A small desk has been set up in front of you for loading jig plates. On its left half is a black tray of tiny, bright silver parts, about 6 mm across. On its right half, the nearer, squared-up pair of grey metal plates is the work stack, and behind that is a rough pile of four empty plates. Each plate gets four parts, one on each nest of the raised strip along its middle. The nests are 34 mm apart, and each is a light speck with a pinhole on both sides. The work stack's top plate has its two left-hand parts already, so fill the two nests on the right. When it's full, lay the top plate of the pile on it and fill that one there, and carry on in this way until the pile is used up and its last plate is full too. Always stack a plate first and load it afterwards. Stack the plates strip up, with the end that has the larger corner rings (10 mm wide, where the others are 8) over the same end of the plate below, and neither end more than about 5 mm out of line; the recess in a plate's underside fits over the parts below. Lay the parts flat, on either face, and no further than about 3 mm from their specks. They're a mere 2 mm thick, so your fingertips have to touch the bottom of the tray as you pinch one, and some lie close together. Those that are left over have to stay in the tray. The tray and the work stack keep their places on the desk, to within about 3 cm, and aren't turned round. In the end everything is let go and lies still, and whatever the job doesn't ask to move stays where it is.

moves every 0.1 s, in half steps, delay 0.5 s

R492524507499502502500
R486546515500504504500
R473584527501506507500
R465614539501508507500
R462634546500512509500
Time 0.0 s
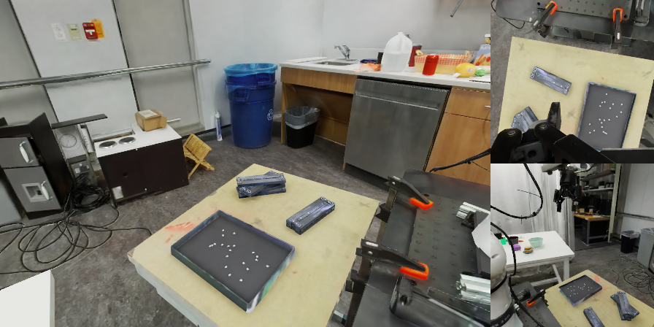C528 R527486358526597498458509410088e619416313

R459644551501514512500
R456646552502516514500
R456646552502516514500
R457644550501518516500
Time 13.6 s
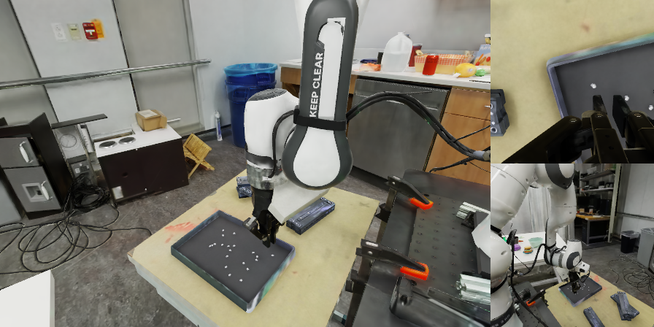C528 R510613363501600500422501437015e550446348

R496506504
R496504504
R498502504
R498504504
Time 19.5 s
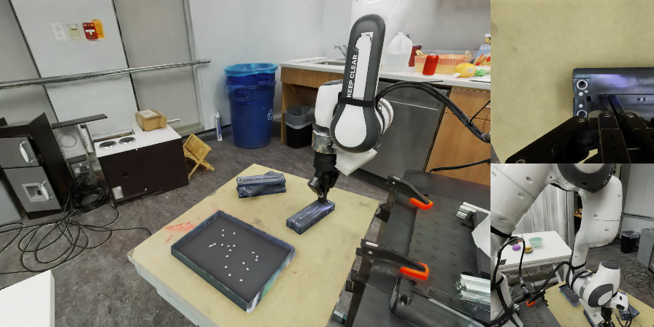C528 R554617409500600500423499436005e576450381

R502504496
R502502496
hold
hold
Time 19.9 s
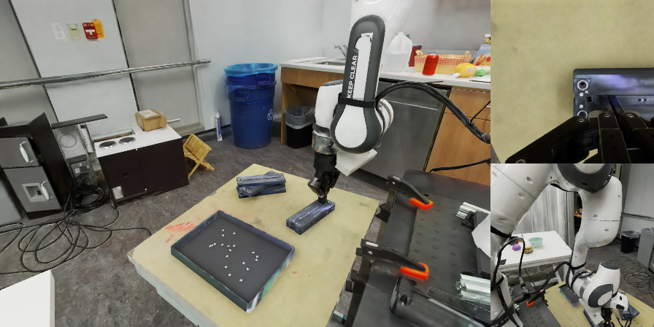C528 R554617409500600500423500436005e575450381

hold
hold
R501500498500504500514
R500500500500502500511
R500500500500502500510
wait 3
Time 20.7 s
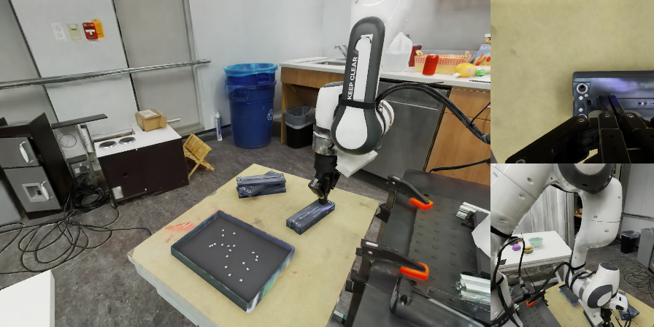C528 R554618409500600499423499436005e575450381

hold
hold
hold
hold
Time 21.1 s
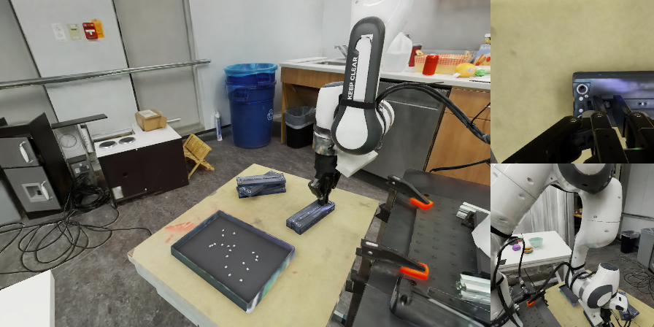C528 R554618409500600499423499436015e575450381

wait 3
R498470499
R498442499
R465428467
R435418434
R406432397
R390450376
R383466368
R386478370
R389484378
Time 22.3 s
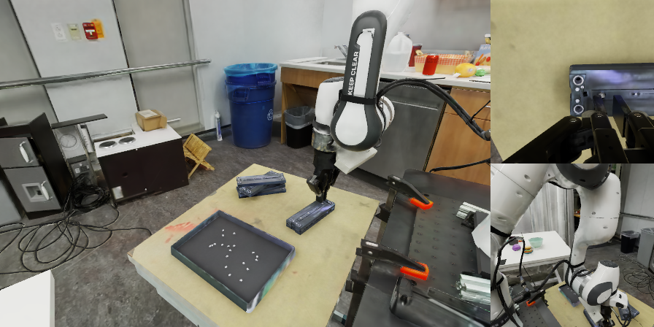C528 R551614408498600501423499437015e575447378

R391486383
R388490388
R384492393
R384508396
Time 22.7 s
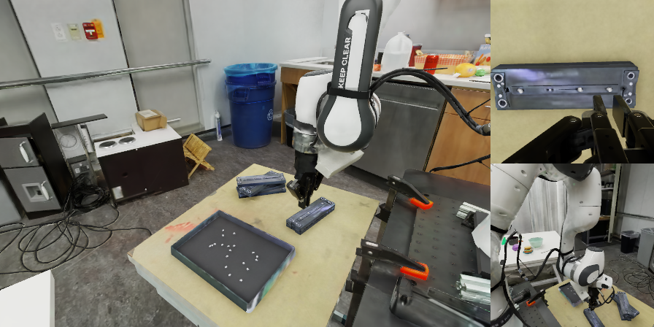C528 R534608392497600500423498436015e567442367

R385524398
R407548418
R427568439
R457574470
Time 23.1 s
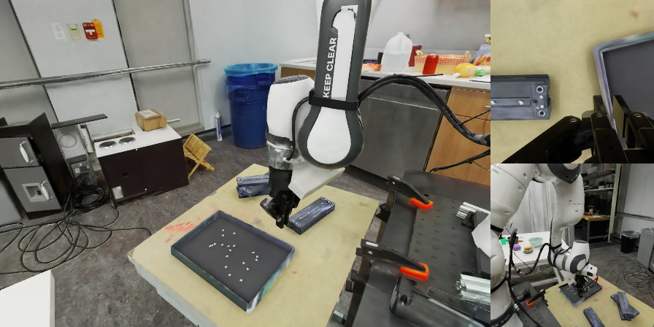C528 R516608373498600500423498436015e557442354

R478572491
R488558505
R490546511
R488528510
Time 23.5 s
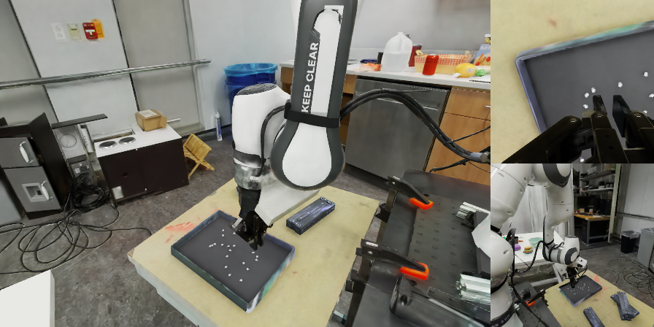C528 R500609357497600500423498436015e549445344

R488518505
R489510504
R489506504
R492506503
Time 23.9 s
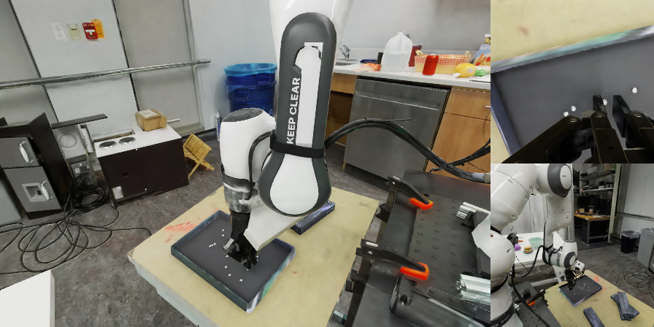C528 R497618353500600499423499436015e543452343

R492506503
R495506502
R497506501
R499506502
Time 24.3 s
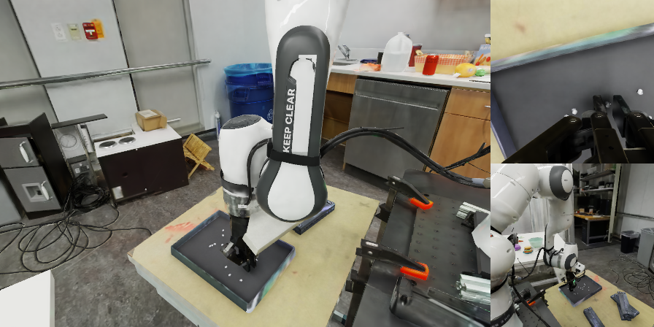C528 R497621354500600499423499437015e542455344

R500506500
R500506500
R500506500
R500506500
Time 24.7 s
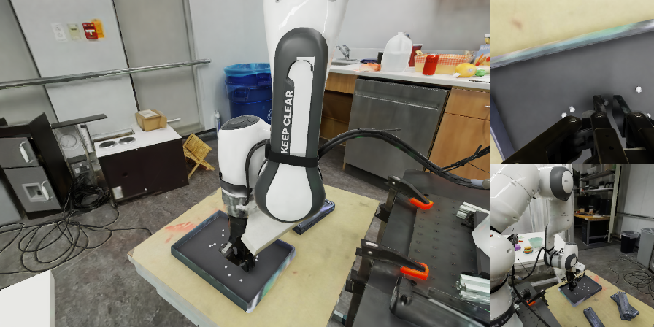C528 R496621354499600499423499437015e541455344

R502506501
hold
hold
hold
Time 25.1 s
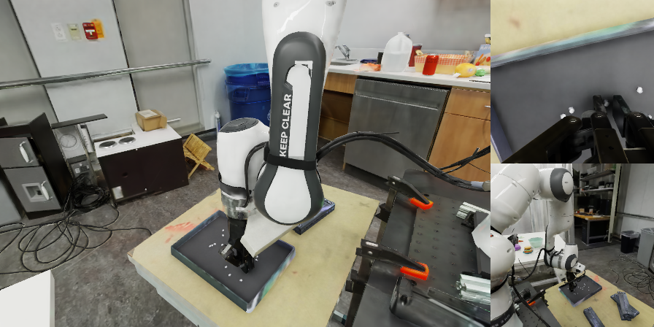C528 R496622354500600499423499436015e541456344

hold
R500502500500502500484
R500502500500502500484
R500502500500500500487
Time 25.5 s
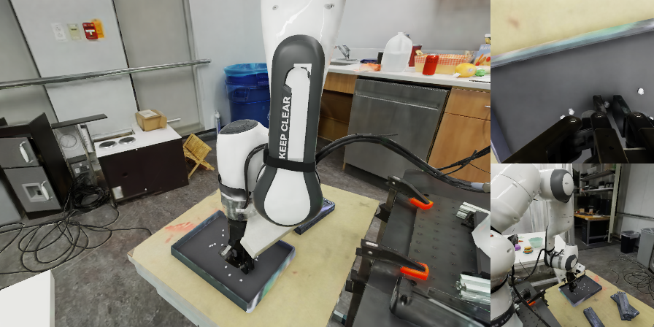C528 R496623354500600499423500436015e540457344

hold
hold
hold
hold
hold
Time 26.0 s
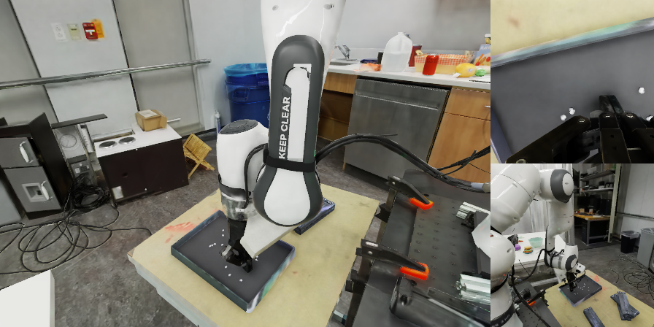C528 R496623354500600500423500437004e541457344

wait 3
R501500498
R501476498
R501450498
R525426521
R551402546
R590404574
R619414597
R637434611
R642450611
R637462606
R631468601499494502496
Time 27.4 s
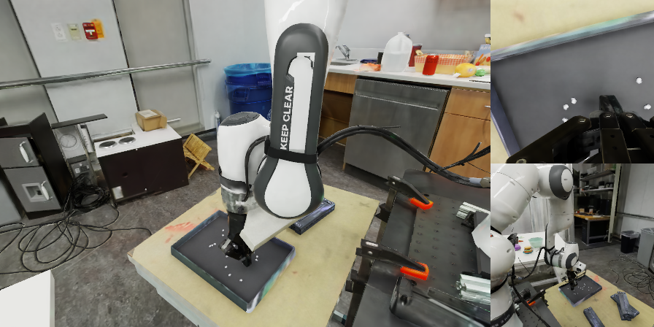C528 R496618357499600500422499437004e543453345

R627472599499494502496
R623472599498494504496
R617476596498494504496
R612480594500492504496
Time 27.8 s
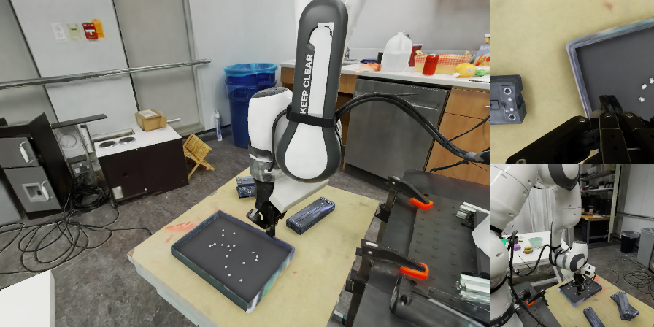C528 R513613374501600500421500439004e552446354

R592488575501492503496
R574496557501492503496
R547506530499492502496
R527518513498492504496
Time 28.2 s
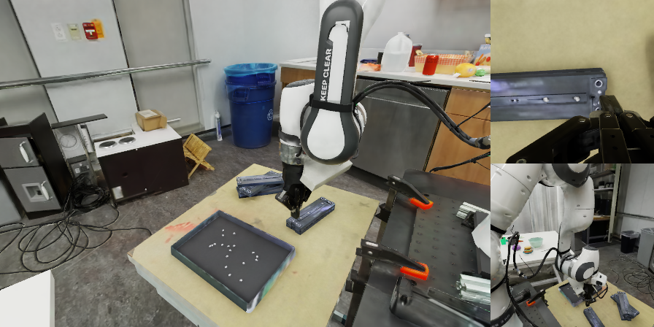C528 R531613390501600500421500439004e561445365

R513520506498492504496
R504522504499494502496
R502514505501494503496
R502506505501494503496
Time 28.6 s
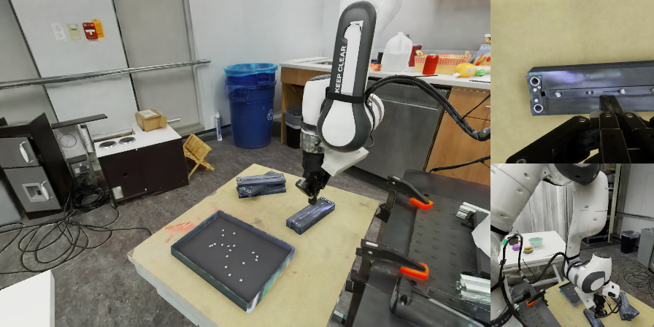C528 R545613402501600500421501439004e570445373

R502498505501494503496
R504494506501494503496
R504492506501494503496
R504492506501494503496
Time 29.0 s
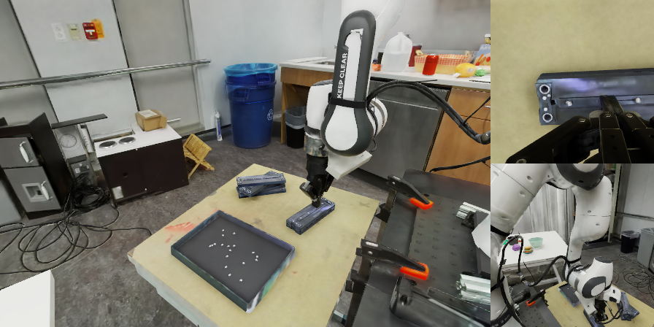C528 R547616403501600499421500439004e570448376

R504494504
R504496504
R505498503
R502500501
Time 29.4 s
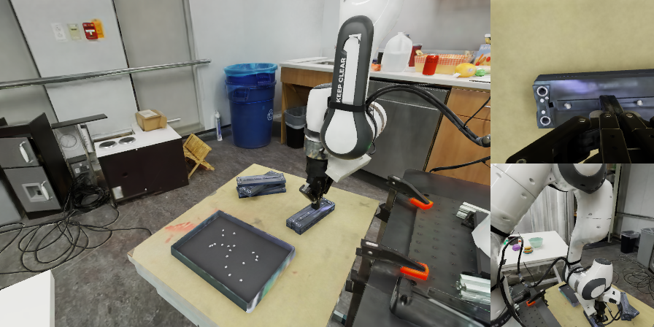C528 R547618403500600499421500439004e569450377

R501502498
R499504497
R499504497
R499504497
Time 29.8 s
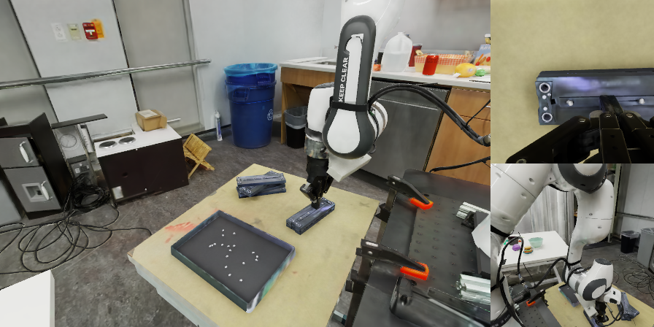C528 R547617404499600500422499437004e570450377

R499504497
R499504497
R499504497
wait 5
R498498499500500500514
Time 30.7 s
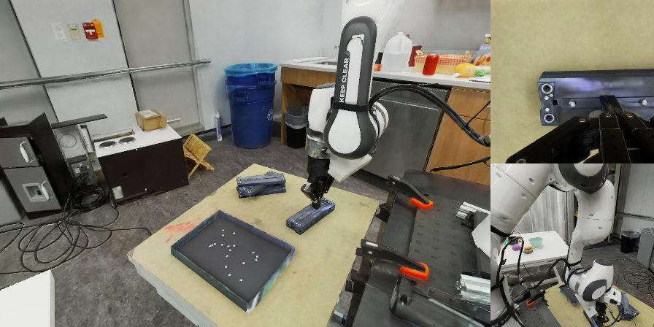C528 R548618404499600500423499437004e570450378

R498498499500500500512
R498498499500500500512
hold
hold
hold
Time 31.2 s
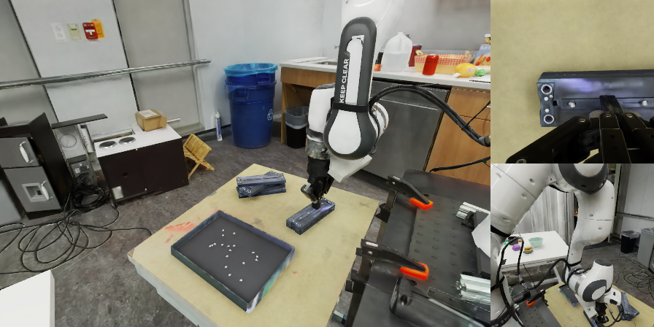C528 R548618404499600500423499437004e570450378

hold
hold
hold
hold
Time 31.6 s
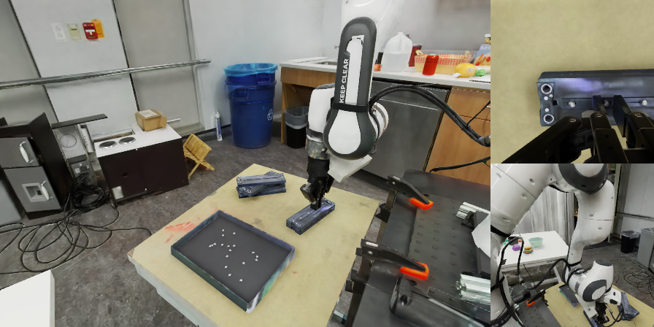C528 R547618404499600500423499437016e571449378

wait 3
R500470500
R500442500
R494414508498512499540
R493396510497522496540
R482396522497540496540
R472404529497554496540
R459424533496570498540
R449442539496582498534
R441460547495596497526
R435472550495606497517
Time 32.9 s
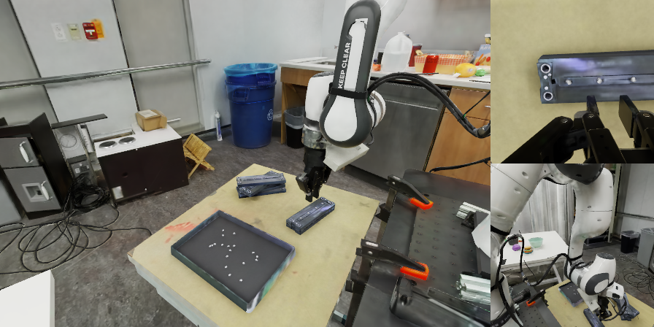C528 R544609407498600501420499440031e574444375

R430480555495614497509
R429488556495616497500
R431498557495612497500
R431508557495606497500
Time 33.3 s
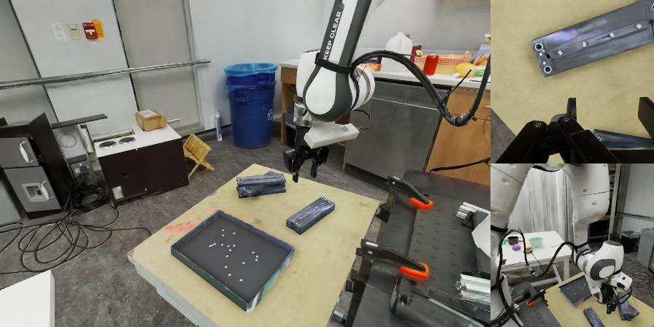C528 R539598414498600502405498468065e577437369

R442514549495594497500
R448518541495584497500
R461518530495570497500
R470516521495560497500
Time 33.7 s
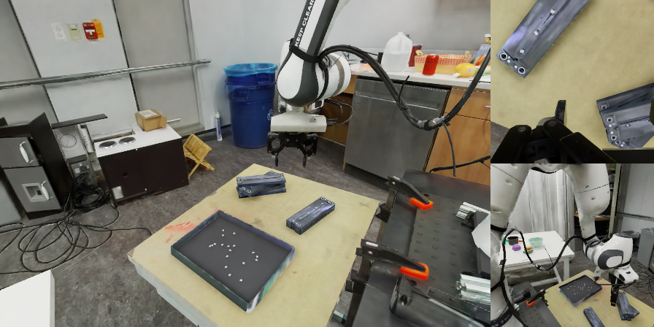C528 R529593423498600502402497521078e573437366

R479514510495542497500
R486512502496528498500
R491510496496518498500
R493508492496512498500
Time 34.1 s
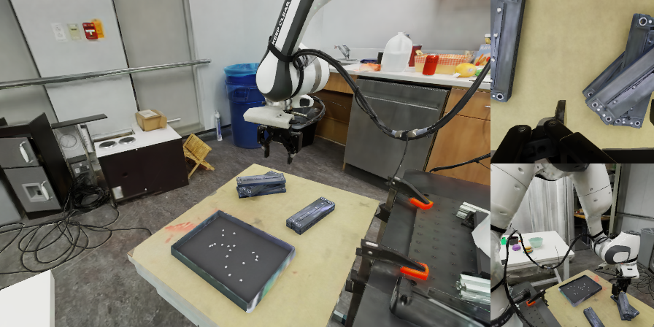C528 R522592431498600502421497561078e567441366

R493508492496510498500
R493508492496508498500
R493506492496506498500
R494506495
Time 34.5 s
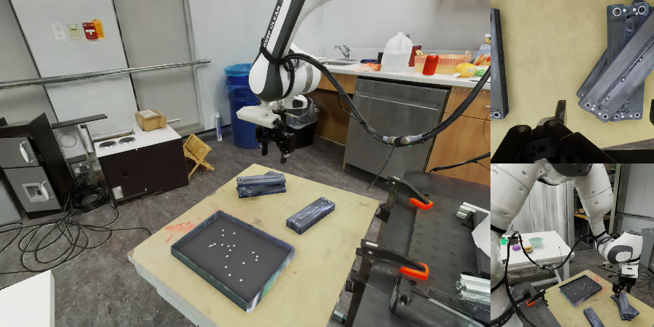C528 R519593434498600502433497574078e564444366

R499502497
R502500501
hold
hold
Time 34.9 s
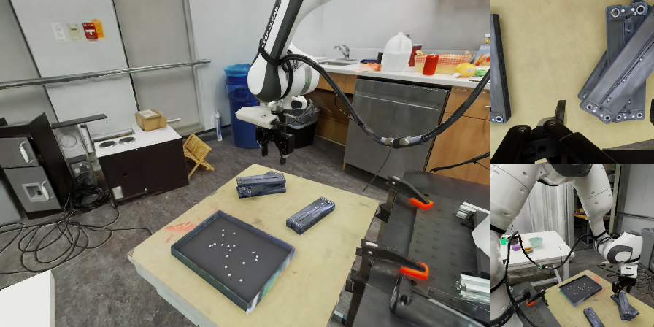C528 R519594433499600502435498576078e563444366

hold
hold
hold
R480506513500516500500
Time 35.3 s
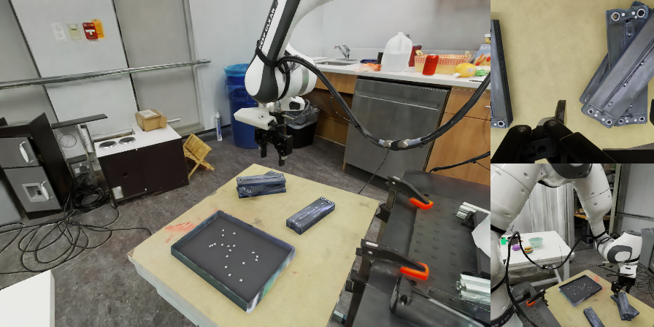C528 R518594433500600501436499577078e562445365

R460510527500532500500
R447536539500560500500
R441562542500578500500
R454584535501580498500
R468596529502576496500
R482586522502554496500
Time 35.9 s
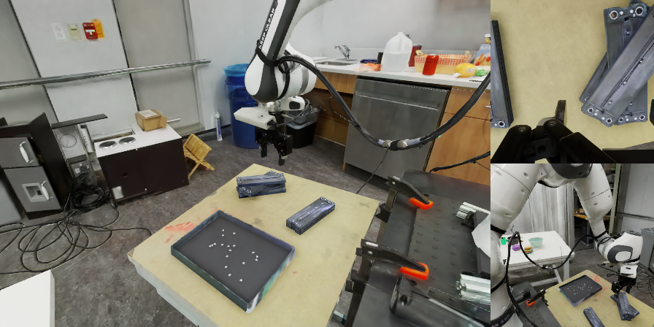C528 R518594433499600500439499579078e561446366

R490572520501534498500
R494550517503516499500
R494534517504508500500
R495520515504504502500
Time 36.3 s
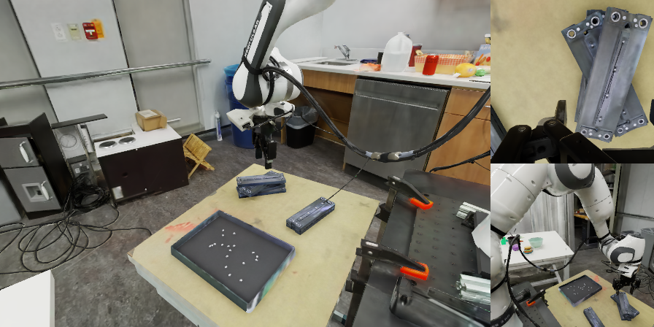C528 R511600437499600500471500596078e556453367

R496510513
R496506512
R497504510
R499504511
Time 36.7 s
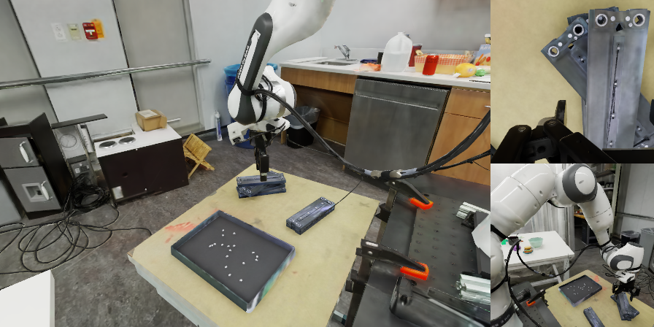C528 R510611438501600499488501599078e551462368

R499504511
R500504509
R501504507
R500502504
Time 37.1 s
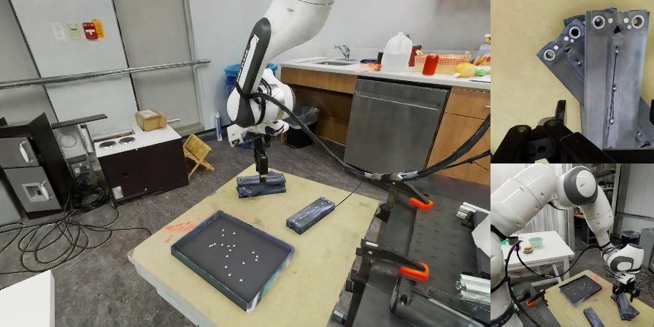C528 R509612438501600499489501599078e550463369

hold
hold
hold
hold
hold
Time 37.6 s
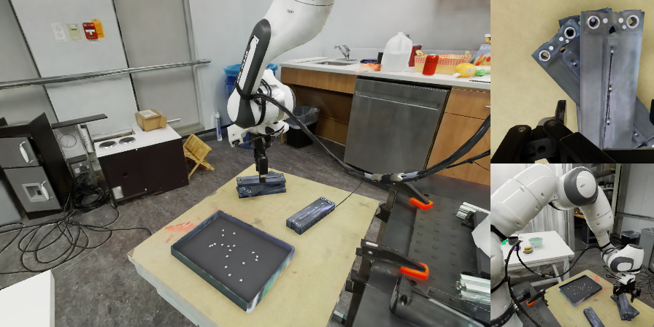C528 R509613439500600500490500599078e550464369

hold
R499504497
R500508500
R502512501
R502512501
R501512503
R499508502
R499506502
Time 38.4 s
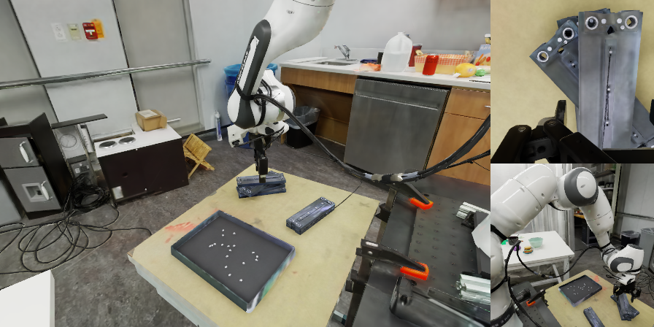C528 R509613440500600500490500599078e550464369

R499504502
hold
hold
hold
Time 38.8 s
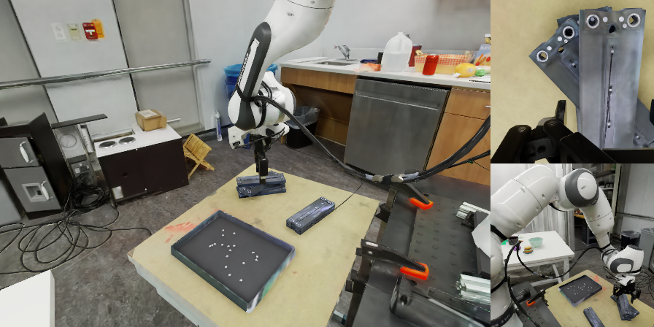C528 R509614440500600500490500600078e550465370

hold
R500500500500500500460
R500500500500500500460
R500500500500500500460
R500498500500500500460
R500498500500498500460
R500498500500498500460
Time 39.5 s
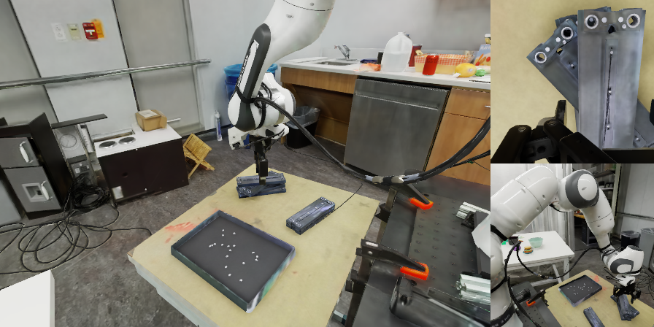C528 R509615440500600500490500600077e550465370

R500498500500498500460
R500498500500498500460
R500470500
R500442500
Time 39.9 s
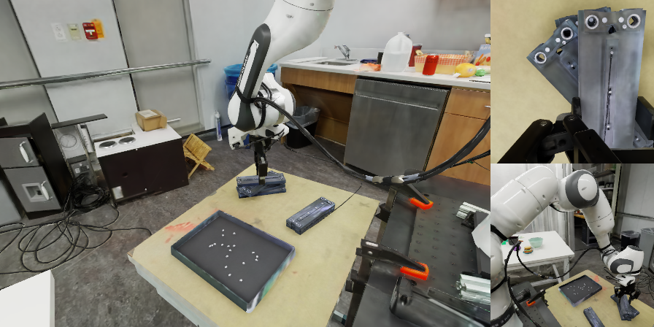C528 R509615440500600500490500600053e550466370

R507430490500490500490
R519422480501480498490
R532432467499468497490
R544444457498462495490
R546456452498454495490
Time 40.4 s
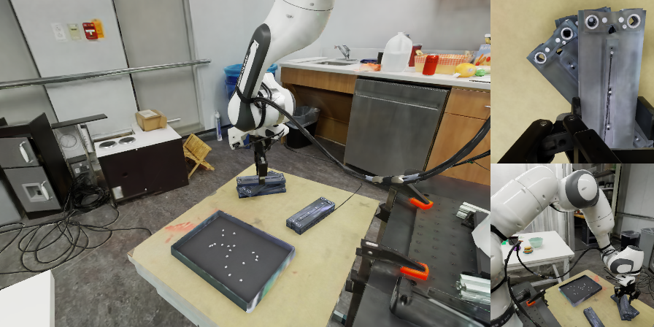C528 R509614440500600501490499600053e550465370

R546464452500450496490
R544468453499444497490
R543468454499442497490
R544468457499436497490
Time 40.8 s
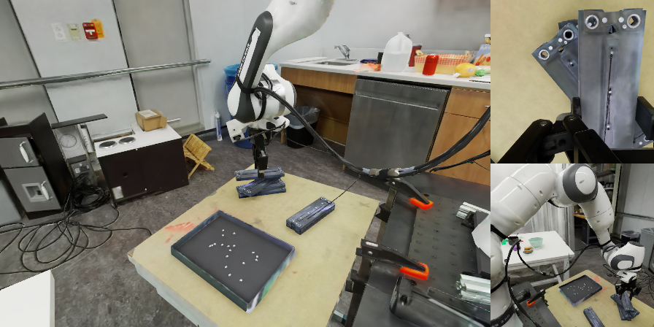C528 R509608440498600501482498598053e552461369

R543466459501430498490
R544468457500422500490
R544468457500418500490
R545470455500412500490
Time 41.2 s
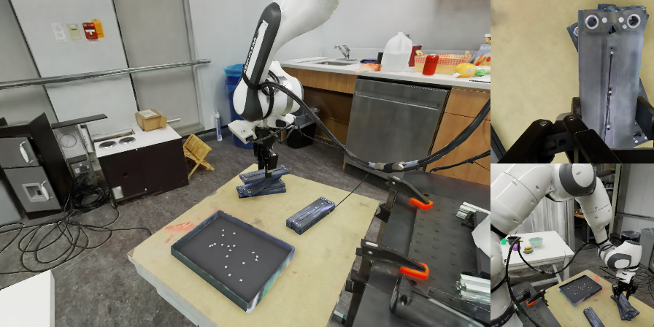C528 R513607435499600501460499592053e554456368

R546470458501406498490
R544472457501400498490
R544472457501396498490
R542474456500390500490
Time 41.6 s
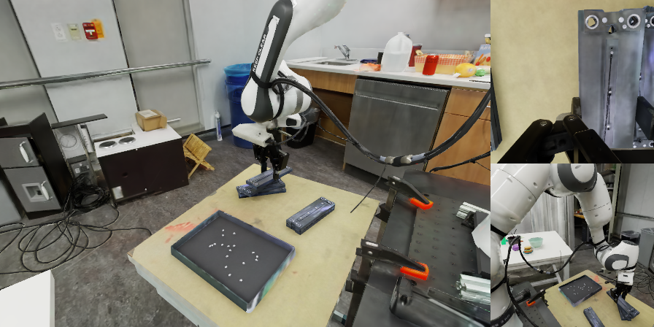C528 R517606431499600500432499573053e558452369

R544474457500388500490
R546474458501384498490
R546474458503382499490
R544476457503382499490
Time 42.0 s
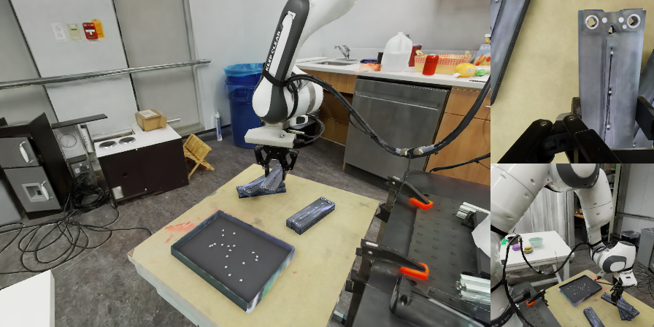C528 R521605427499600500406499535053e563449371

R544476457501382498490
R544478457501384498490
R545478460501386498490
R544480461502390501490
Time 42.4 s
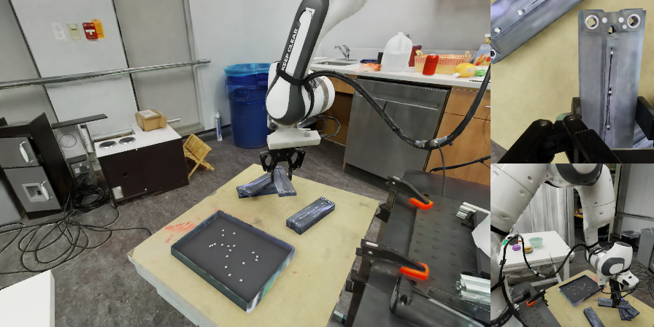C528 R524605422499600499402499481053e568447373

R544482461502392501490
R545482460503398499490
R543484459503402499490
R541484458503408499490
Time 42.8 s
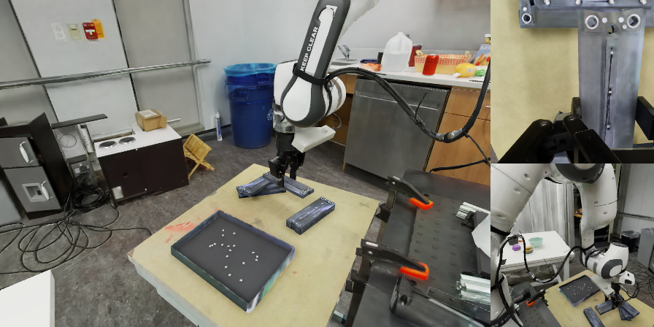C528 R528605417499600499428499430053e573445375

R540486460503414499490
R541488462503422499490
R541490462503426499490
R540492464503432499490
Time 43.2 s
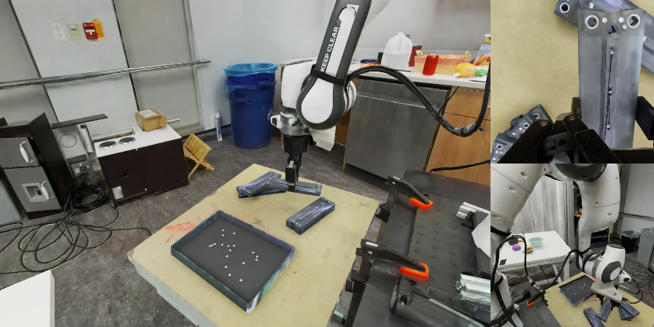C528 R532606413499600498473498404053e578444377

R540496464503436499490
R540502469503442499490
R539506470503446499490
R536514473502450501490
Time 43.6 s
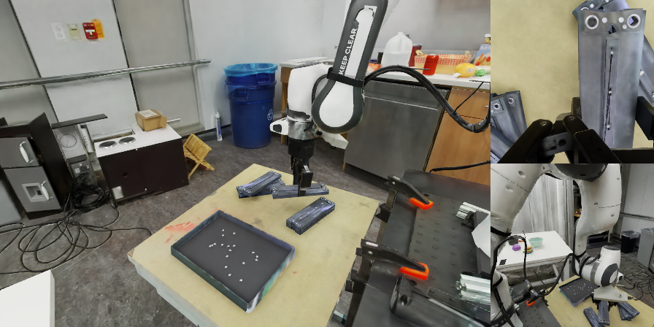C528 R536607408500600498513498401053e580444378

R530522475502454501490
R524530478502464501490
R518536482501474498490
R512534486501482498490
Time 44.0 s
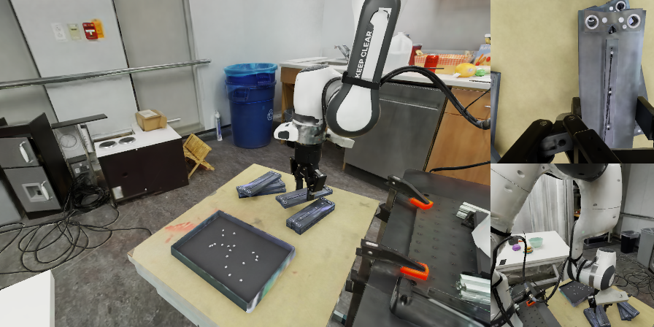C528 R539608404500600498542499409053e581444379

R505530494503488499490
R504520500503490499490
R506512501503492499490
R506504501503494499490
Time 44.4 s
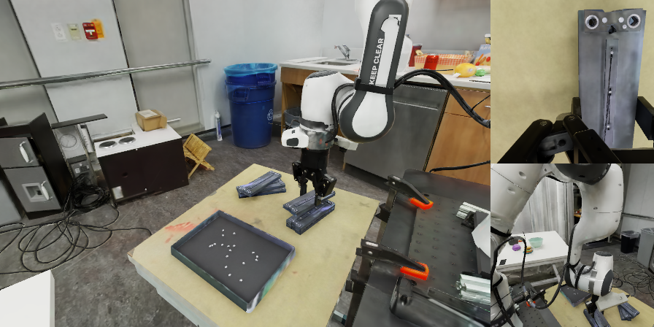C528 R543611402500600499558499419053e580446380

R506500501503494499490
R507500499
R507500499
R505500498
